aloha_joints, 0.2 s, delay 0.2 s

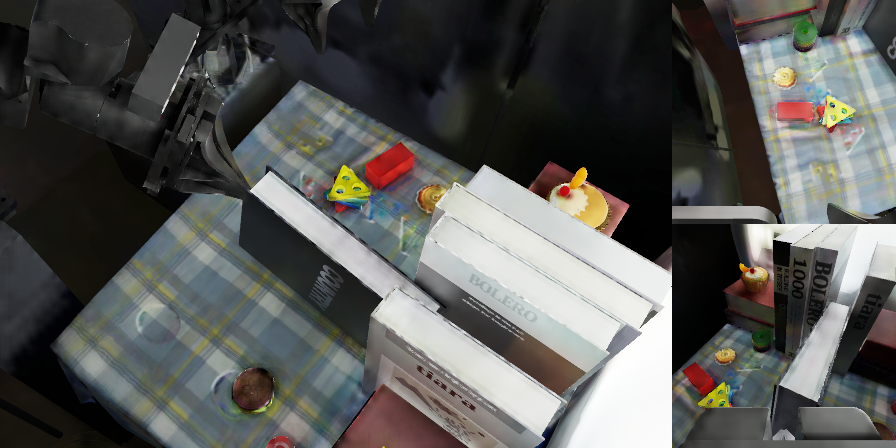R joints 39 77 46 5 13 5, 333 -31 149, 83 36 -43, 42 -91 3, 0. L joints -3 70 59 -46 7 10, 278 221 146, 53 -15 -83, -26 -97 0, 73. Camera 616 -253 678, -30 41 -86, 81 59 0
[-0.058, 1.226, 1.038, -0.804, 0.116, 0.170, 0.99, 0.674, 1.347, 0.800, 0.088, 0.233, 0.081, 0.00]

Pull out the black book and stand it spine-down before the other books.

[-0.058, 1.226, 1.038, -0.804, 0.116, 0.170, 1.00, 0.755, 1.249, 0.624, 0.228, 0.347, 0.136, 0.00]
